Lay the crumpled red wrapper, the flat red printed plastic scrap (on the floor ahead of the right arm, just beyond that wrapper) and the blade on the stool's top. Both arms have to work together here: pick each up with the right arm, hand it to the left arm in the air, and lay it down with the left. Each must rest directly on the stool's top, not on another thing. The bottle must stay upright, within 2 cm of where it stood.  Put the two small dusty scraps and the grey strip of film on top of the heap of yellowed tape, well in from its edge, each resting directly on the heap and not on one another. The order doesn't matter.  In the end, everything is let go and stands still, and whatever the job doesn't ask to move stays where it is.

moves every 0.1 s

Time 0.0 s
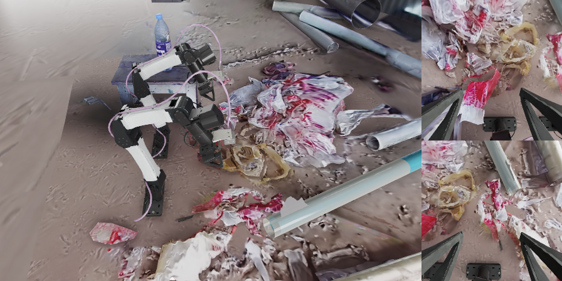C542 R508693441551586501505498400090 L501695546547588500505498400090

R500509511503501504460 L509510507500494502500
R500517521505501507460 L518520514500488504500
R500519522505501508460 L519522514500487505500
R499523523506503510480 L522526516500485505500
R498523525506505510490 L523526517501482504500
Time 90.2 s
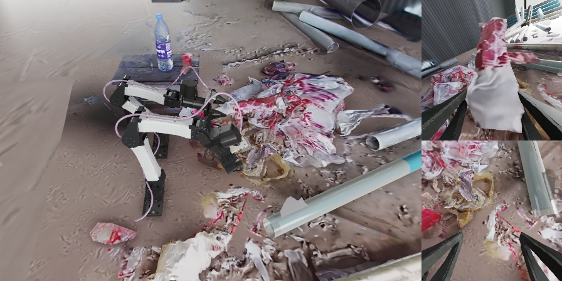C542 R524712453553580527537507407089 L518696522598513483480528406069

R498494495496487485500 L495480519502498498490
R499493498497490489500 L493476520503497497490
R500493502499493492500 L491476520503497497490
R500494503500496494500 L492480518502497497490
R499495502500498495500 L491477519502496497490
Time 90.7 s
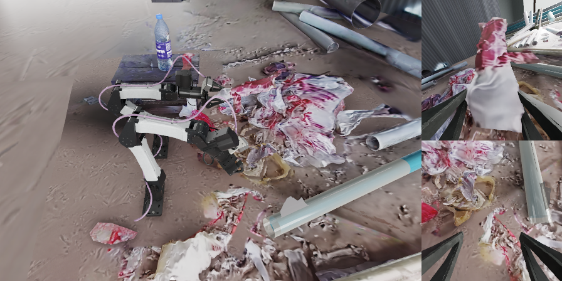C542 R524712452557576530546501411089 L515685532599506491490531405069

R498496502500499496500 L491477520502496497490
R498497501500499497500 L492480519502496498490
R498497501 L490477519502495497490
R499498501 L489476519503495497490
L490479518502495497490
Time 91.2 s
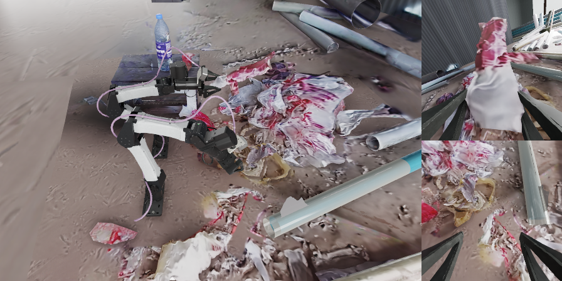C542 R524711452559575531547500411089 L510675540600500499500532405069

L489477519502494497490
L488477519502493497490
L489480517502494498490
L488478519502493497490
L488478520501492498490
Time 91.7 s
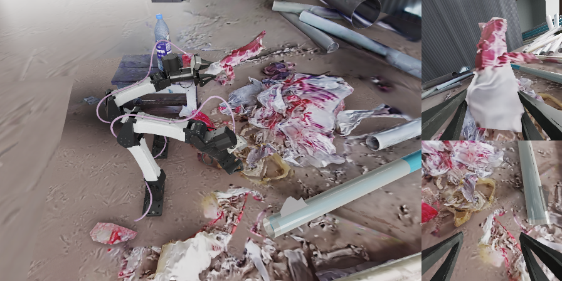C542 R524711452559575531547499412089 L503661549599491512515534407069

L489482518500493498490
L487479517500493497490
L486479520500492497490
L489483517499493498490
L487479517499492498490
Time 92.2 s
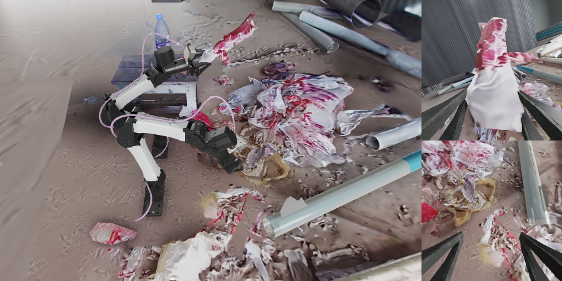C542 R524711452559575531547499412089 L496650557595483525529535411069

L486479519499491498490
L483477524499488497490
L488484520498491498490
L489486521497491499490
L487485524496489498490
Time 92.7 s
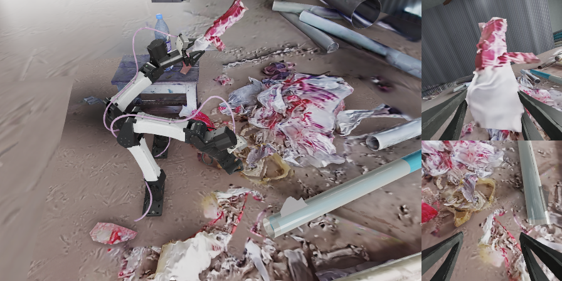C542 R524711452559575531547499412089 L487638564589476538545534417069

L483480527497487497490
L488487520497490498490
L486487521497490498490
L484486524496488498490
L488491522496490499490
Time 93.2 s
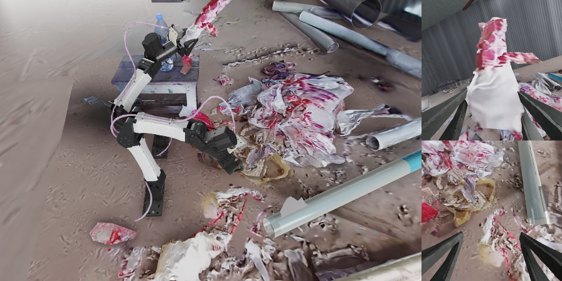C542 R524711452559575531547499412089 L479628570580470552560531427069

L487490521496490498490
L484490523495488497490
L477486528495485495490
L474483529495484494490
L472485529494483494490
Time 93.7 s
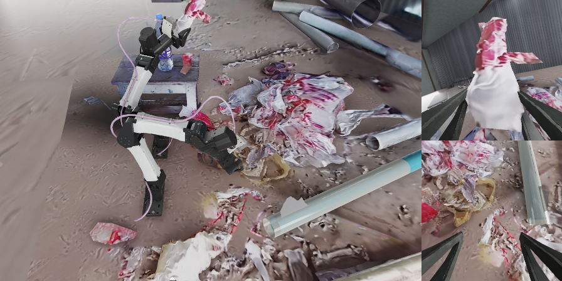C542 R524711452559575531547499412089 L469619576567464566574526439069

L473486528494484494490
L471488527494484493490
L470490528493483493490
L468492527493483493490
L468493526493483492490
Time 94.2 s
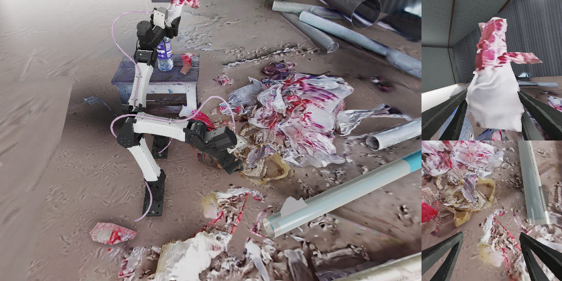C542 R524711452559575531547499412089 L456610581547460578588519457069

L466497526492483492490
L465498525492483491490
L460500525492481491490
L456502524491480490490
L463505522492484491490
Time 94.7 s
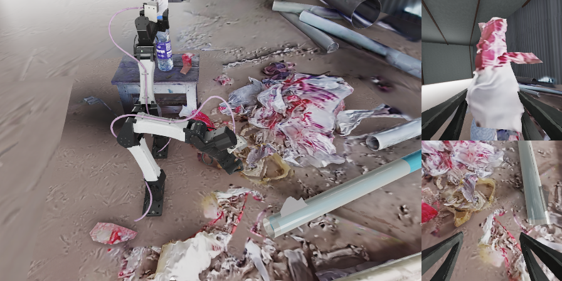C542 R524711452559575531547499412089 L441606585522459588597508479069

L462509520491484490490
L459512520490484490490
L464512518491486491490
L462518516489486491490
L461525515487486491490
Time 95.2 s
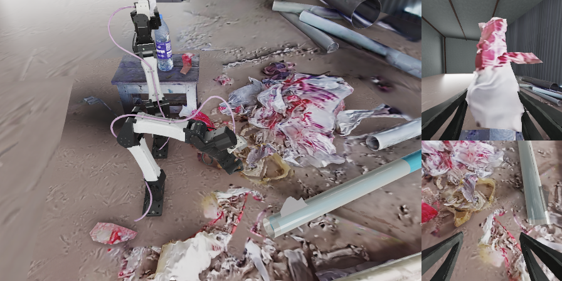C542 R524711452559575531547499412089 L427607587499463593600497500069

L465523513488487492490
L469530512487489492490
L469536511485490492490
L468537510485490493490
L471544509483492493490
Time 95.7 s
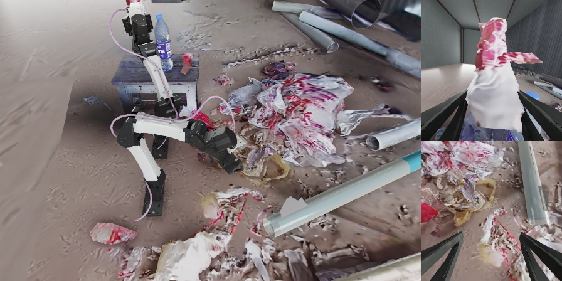C542 R524711452559575531547499412089 L415614586478475594598491520069

L476550510481494493490
L483543510484497494490
L485546508483498495490
L485550506482498496490
L486547505484499497490
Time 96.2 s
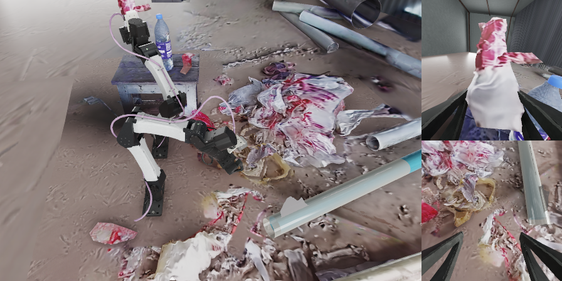C542 R523711452559575531547500412089 L408627586470493595595488529069

L488551505483501497490
L490553503482502498490
L492551503483502499490
L494552502482504499490
L494554501482506499490
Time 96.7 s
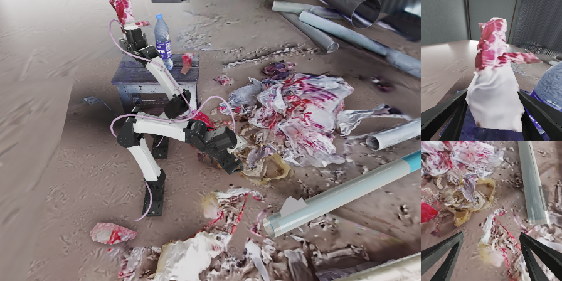C542 R523711452559575531547500411089 L405642585469509595594490532069

L494551500484505499490
L497554499484508499490
L500554498485510499490
L499553497486510500490
L501545499489510500490
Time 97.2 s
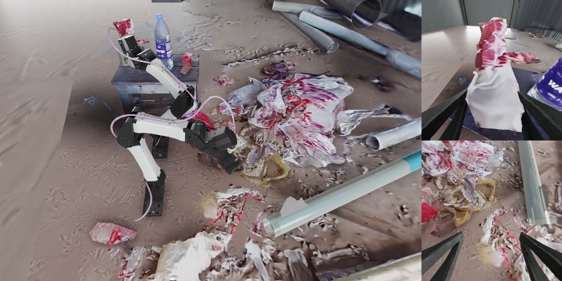C542 R523711452559575531547499411089 L402661582472528592595495530069

L502538499491511500490
L502532498494510501490
L502529498495509501490
L503528500496509500490
L503522500497508500490
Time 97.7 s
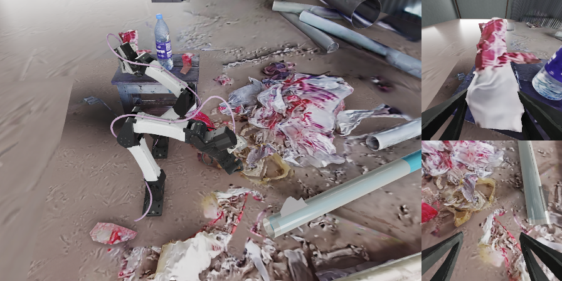C542 R523711452559575531547499411089 L401670581477535591597499524069

L502519500497507499490
L502518500497506499490
L501518501498506498490
L500520501498506497490
L500519500498505497490
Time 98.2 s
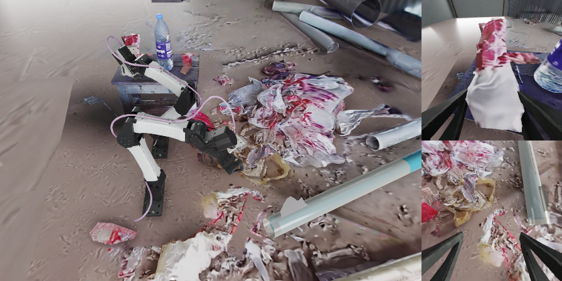C542 R523711452559575531547499411089 L401674580480536591598502521069

L501515501498505497490
L501512502499504497490
L501511502499504497490
L500510502499503496490
L500510502499503496490
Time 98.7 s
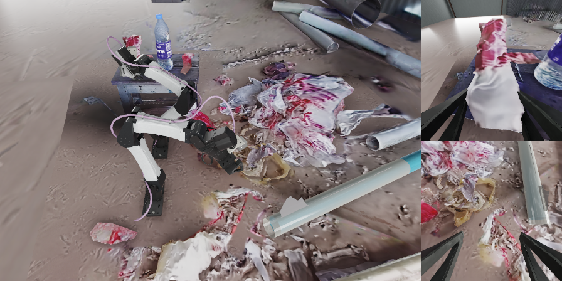C542 R523711452559575531547499411089 L401675580481537591598503519069

L500510502499503496490
L500509502499502496490
L500506501500502497490
L501502500
hold
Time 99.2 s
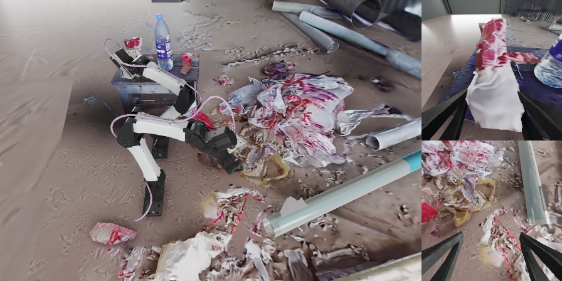C542 R523711452559575531547499411089 L401677580484538591599499517069

hold
hold
hold
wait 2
L497516499493500499490
L495531498487500498490
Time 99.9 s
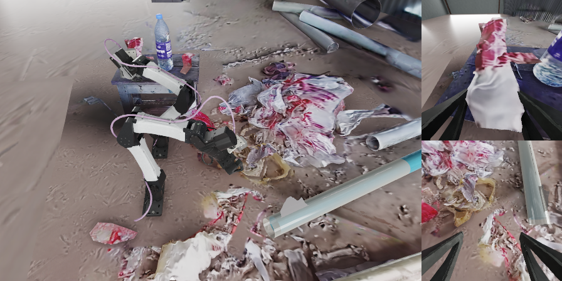C542 R523711452559575531547499411089 L401679580486539591599499516069

L494531498487500498490
L494527498489499499490
L496518497493499501490
L497513497496499502490
L498509498497499502490
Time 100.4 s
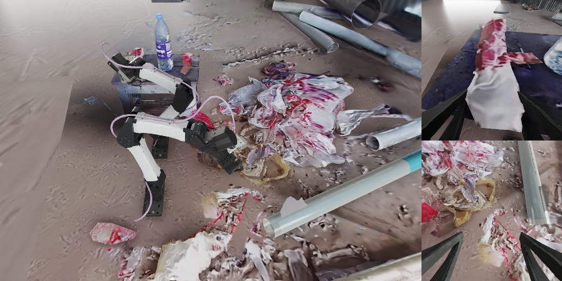C542 R523711452559575531547499411089 L400688580488548587599496515069

L498505498498499502522
L498502499498499503522
L497502499498498502515
L497502499498498502500
L496502499498498502500
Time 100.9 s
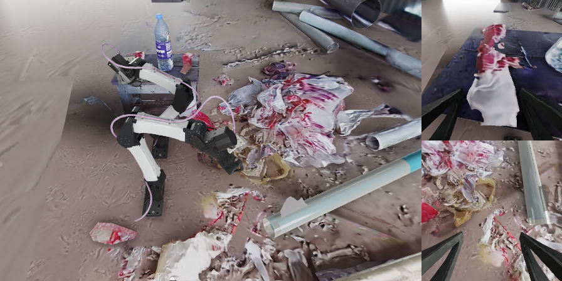C542 R523711452559575531547499411089 L400688580488548587599497515089

L497502499
L498502499
hold
L499488498502499500500
L500475496505500500500
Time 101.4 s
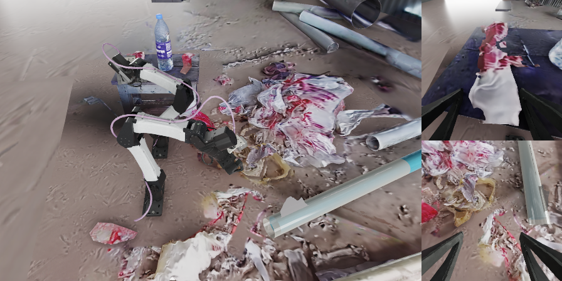C542 R523711452559575531547499411089 L399688579485549586598499517089

L503462495507501501500
L505455495510502501500
L509457496510504500500
L511460497510505500500
L512472499508505499500
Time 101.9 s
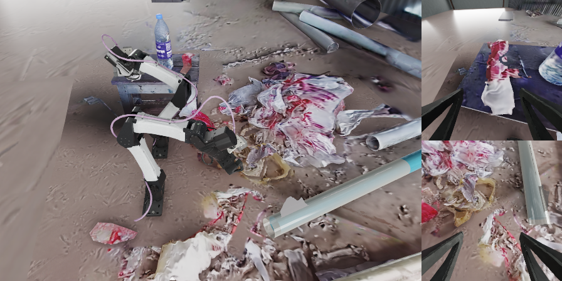C542 R523711452559575531547499411089 L397674576481542589598502520089

L512483501506505498500
L511491502505505498500
L508491502504504499500
L506491501504503500500
L506491501504503500500
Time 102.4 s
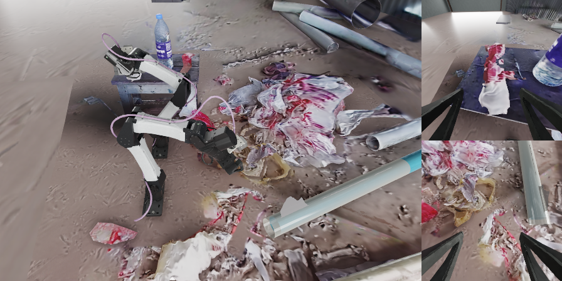C542 R523711452559575531547499411089 L399672577484540590598500518089

L505492501503502500500
L504495501
L501497501
hold
hold
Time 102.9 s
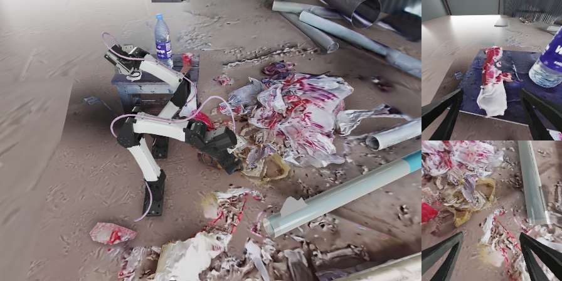C542 R523711452559575531547499411089 L400670577485538591599499516089

hold
hold
hold
hold
hold
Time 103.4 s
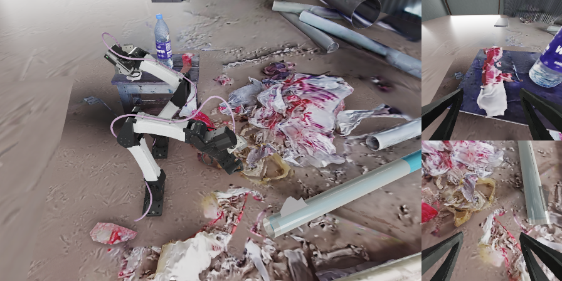C542 R523711452559575531547499411089 L400670577485538591599499516089

hold
hold
hold
hold
hold
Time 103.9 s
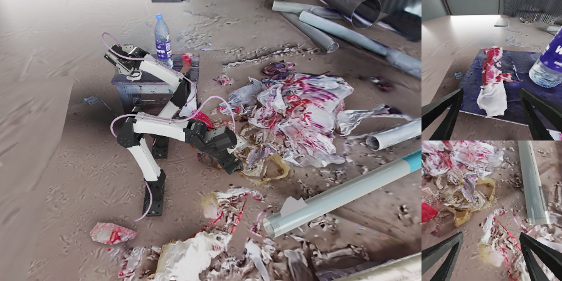C542 R523711452559575531547499411089 L400670577485538591599499516089

hold
hold
hold
hold
hold
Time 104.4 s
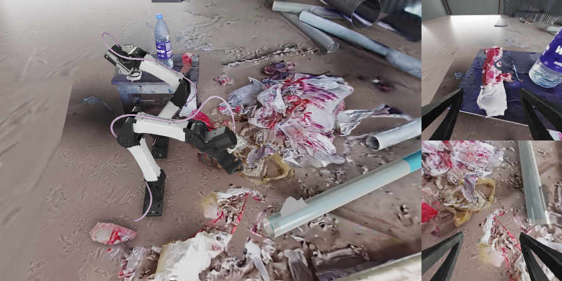C542 R523711452559575531547499411089 L400670577485538591599499516089

done
